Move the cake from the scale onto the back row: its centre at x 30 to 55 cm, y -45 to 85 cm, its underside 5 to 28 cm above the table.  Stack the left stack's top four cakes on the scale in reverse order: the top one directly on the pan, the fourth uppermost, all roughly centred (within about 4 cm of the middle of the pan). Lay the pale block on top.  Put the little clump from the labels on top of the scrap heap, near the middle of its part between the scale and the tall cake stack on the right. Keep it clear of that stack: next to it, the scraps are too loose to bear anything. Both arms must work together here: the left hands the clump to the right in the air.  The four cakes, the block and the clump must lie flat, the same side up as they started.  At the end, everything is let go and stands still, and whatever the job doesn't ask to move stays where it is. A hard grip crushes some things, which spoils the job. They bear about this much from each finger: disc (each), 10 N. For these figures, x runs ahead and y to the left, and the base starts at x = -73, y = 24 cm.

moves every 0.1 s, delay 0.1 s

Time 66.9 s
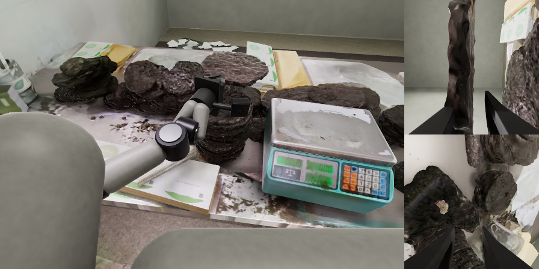C545 R670580339514583554522444580028e614499253 L515572377545499589501600501024e429575277

B507518496
B507518496
B507518496
B507518496
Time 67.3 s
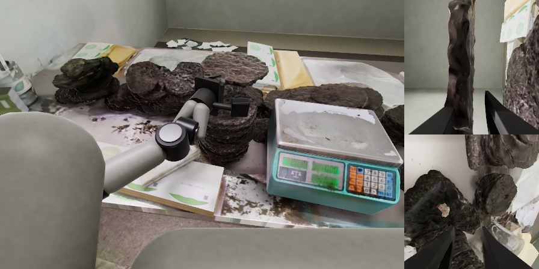C547 R670582335515583554522444580028e613502249 L515574374546499589501600501024e429577274

B507518496
B507518496
B507518496
B507518496
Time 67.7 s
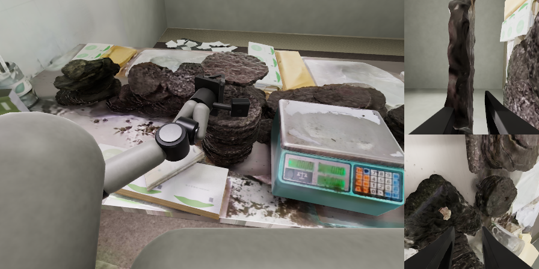C546 R667581337514583554522444580028e611500251 L512573375545499589501600501024e426576275

B507518496
B507517496
B507517496
B507517496
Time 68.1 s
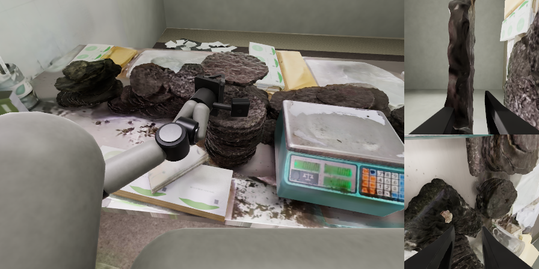C546 R667583339514583554522444580028e610502254 L511575378545499589501600501024e426578278

B507518496
B507518496
B508518496
B508518496
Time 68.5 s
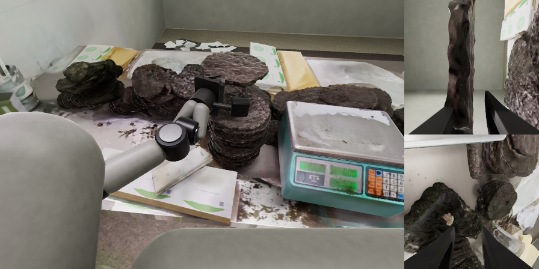C546 R671581335515583554523444580028e613501249 L516573375546499589501600501024e429577276

B508518496
B507518496
B507518496
B507518496
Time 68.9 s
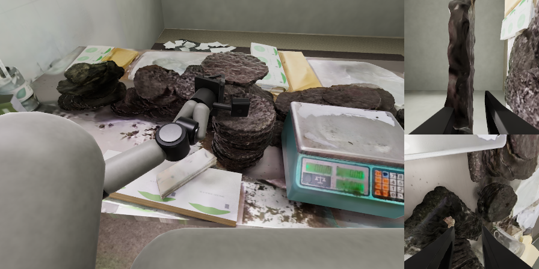C546 R668580337514583554522444580028e612500251 L513572376546499589501600501024e427576276

B507518496
B507518496
B507518496
B507518496
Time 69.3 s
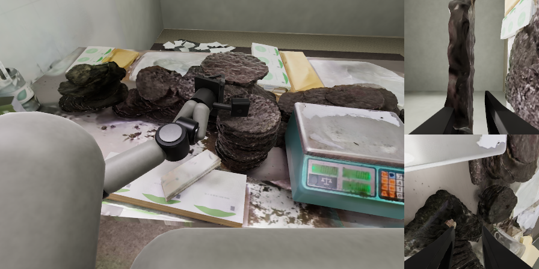C547 R670582333515583554523444580028e613502247 L515574372546499589501600501024e429578273

B507517496
B507517496
B507517496
B507518496
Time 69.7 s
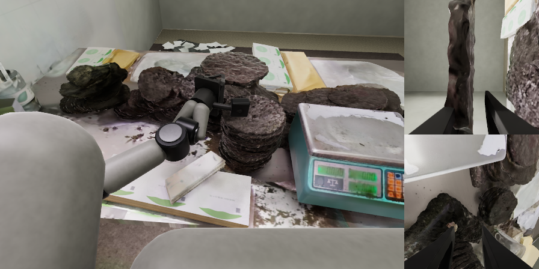C546 R669581336515583554523444580028e612501250 L515573375546499589501600501024e428577276

B507518497
B507518496
B505513497
B504509499
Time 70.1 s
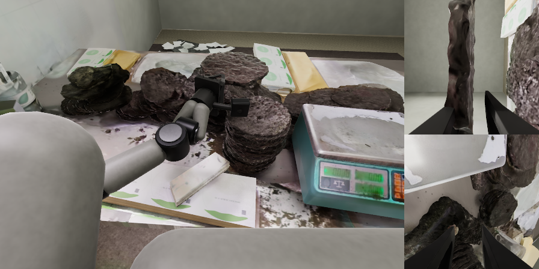C546 R669584338514583554522444580028e613504252 L514576376545499589501600501024e428579276

hold
hold
hold
hold
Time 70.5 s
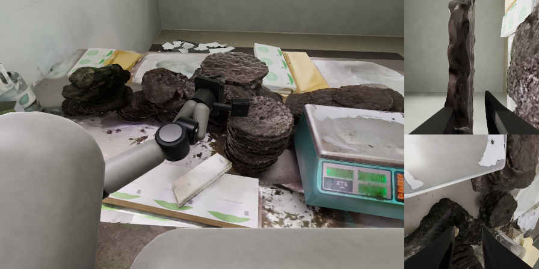C546 R668580334514583554522444580028e611499249 L513572373546499589501600501024e427575273

hold
R486498505500502503500 L494501513499499500500
R473497511499503507500 L489503527499498501500
R464495515499503509500 L486502536500497501500
R479493511500503505500 L494497524
R478493511500503505495 L494498523500499499500
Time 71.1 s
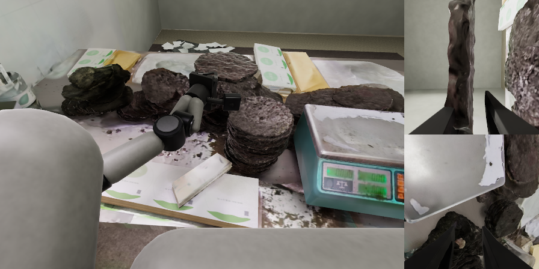C546 R658580338509585553530447580028e611498248 L508575383542502591499600499024e429575276

R473494512499504507495 L492501528499499499500
R464493516500503509500 L487501536500497500500
R477494511500503506500 L493497523
R477496510500503506500 L496498522500499499500
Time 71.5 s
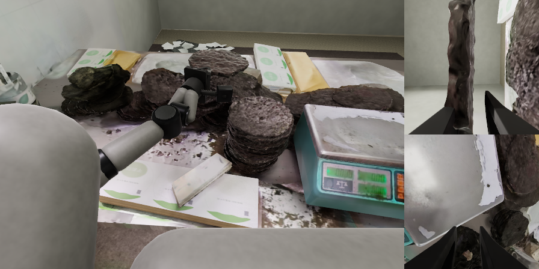C546 R648578343504586552539451578024e610497247 L503577394539503592498600498024e433575281

R470496513499504507500 L494500528
R461496517499503509500 L489502535500498500500
R475496512500502506500e505505497 L494498521
R477497510500503506495e506507498 L501501519500500499500
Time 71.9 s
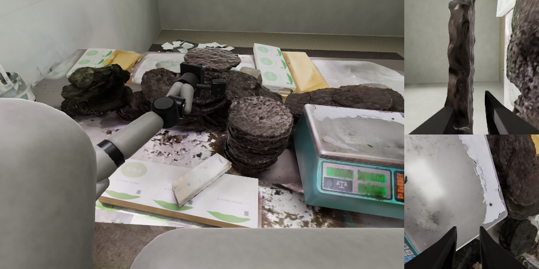C546 R637576348499586551547456576024e611497247 L499580405537504593498600496024e438575285

R470496513500503508495 L501507525500500499500
R460496516500503510495 L497511532
R474496512500502506500 L501503520501499500500
R475497510499502506495 L508506516
